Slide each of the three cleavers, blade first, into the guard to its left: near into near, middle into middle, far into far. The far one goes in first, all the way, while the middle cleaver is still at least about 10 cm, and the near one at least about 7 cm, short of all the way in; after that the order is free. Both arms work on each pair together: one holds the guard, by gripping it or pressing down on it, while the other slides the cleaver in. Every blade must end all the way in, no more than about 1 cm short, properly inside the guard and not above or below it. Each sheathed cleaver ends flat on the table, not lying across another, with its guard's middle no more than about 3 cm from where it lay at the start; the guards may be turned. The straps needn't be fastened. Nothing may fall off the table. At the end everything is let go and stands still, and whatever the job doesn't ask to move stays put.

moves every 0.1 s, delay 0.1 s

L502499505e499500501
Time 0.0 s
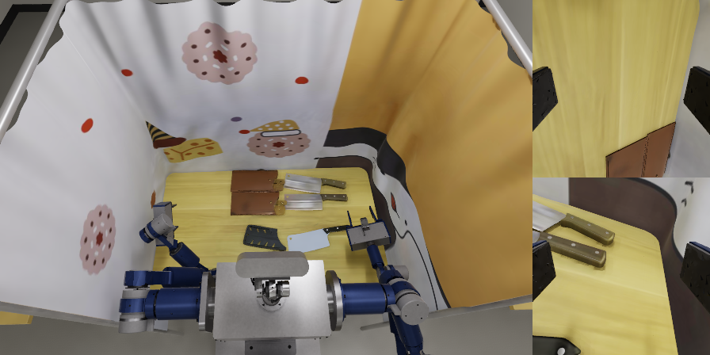C562 R598815377498537593595472514086e617798236 L400816369500583555494445583086e450795301

L507496517502502500500e496501503
L514492534505504500500e493502505
L523489548506505499500e490503508
L533487557507507498500e486503512
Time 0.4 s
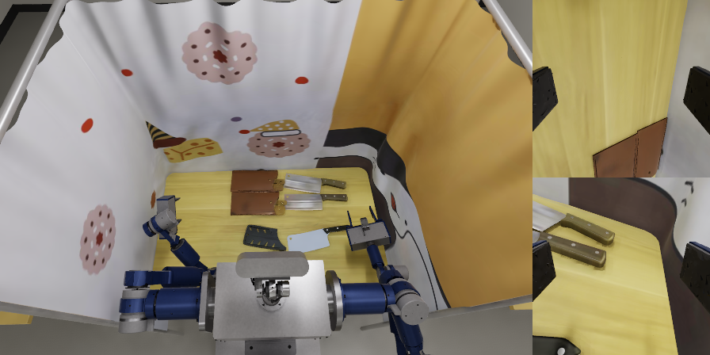C562 R598815377498537593595472514086e617798236 L405815379502581558495442581086e448796303

L544487563507508497500e484503513
L555489562506508496500e482503515
L563493557505509496500e480502516
L569501550502509495500e479501517
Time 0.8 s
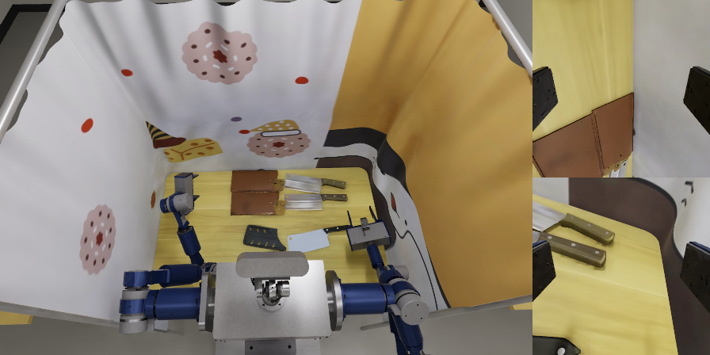C562 R598815377498537593595472514086e617798236 L424810406513575565500435576086e441797308

L570510540499508494500e479500518
L567518530497507494500e479499517
L561526520495505494500e480499515
L552532511494503495500e481498514
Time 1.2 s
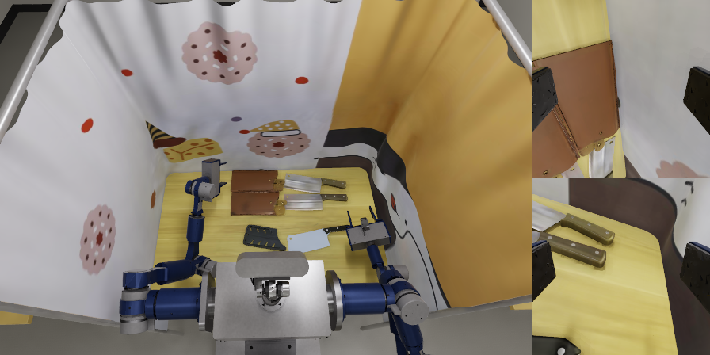C562 R598815377498537593595472514086e617798236 L453816422527575561501436577086e433797315

L541536505493501496500e483498512
L530536501492500497500e485497512
L520532499493499498500e487497510
L512524498495499499500e490498507
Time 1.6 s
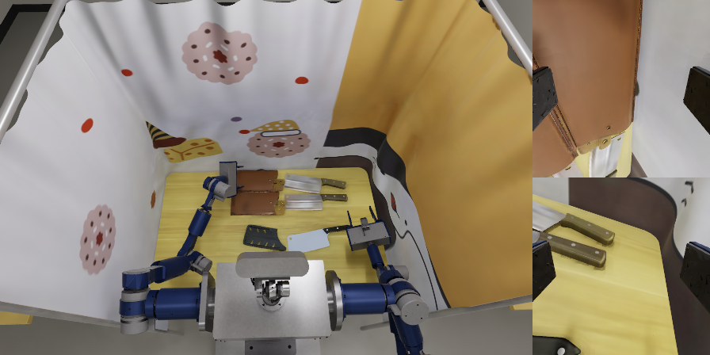C562 R598815377498537593595472514086e617798236 L469830425532579553497445584086e426795320

L506515498497500500500e495499504
L502505499e498500501
hold
hold
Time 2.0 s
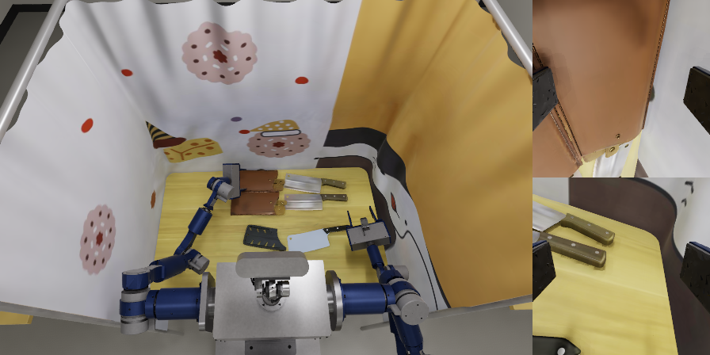C562 R598815377498537593595472514086e617798236 L471835425532581550497448586086e424795321

hold
hold
L502503501500500499460
L503505502501499499460
L501506501500500500460
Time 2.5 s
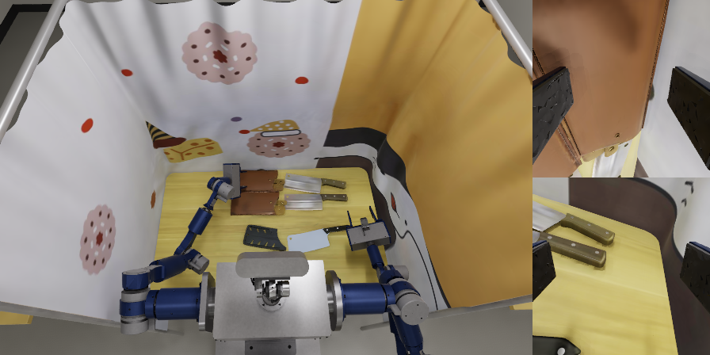C562 R598815377498537593595472514086e617798236 L472836425533580550496448585057e424795321

L500507499500500500460
L500506500500500500465
L500507500500500500481
L501506500
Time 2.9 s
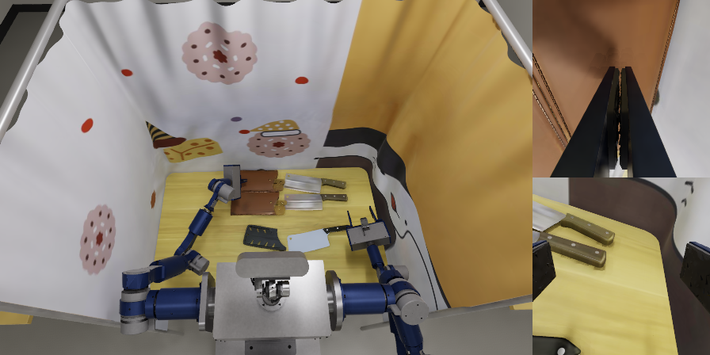C562 R598815377498537593595472514086e617798236 L472838425533580550496448585000e424795321

L501505500
L500505499
L500504500
L500504500
